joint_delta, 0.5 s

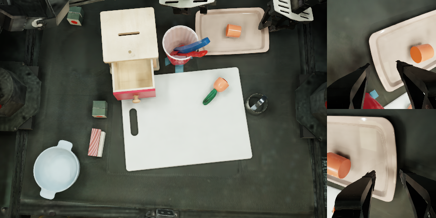R joints -73 4 47 41 40 -20, 242 -295 23, -5 44 -90, 7 -90 -44, 35. L joints 27 36 -20 -4 48 -54, 258 -76 76, 14 -38 -91, -16 -92 36, 37. Camera -195 8 864, 20 0 -98, 3 -100 0

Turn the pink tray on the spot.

R500504499502496499465 L500500500500500500499
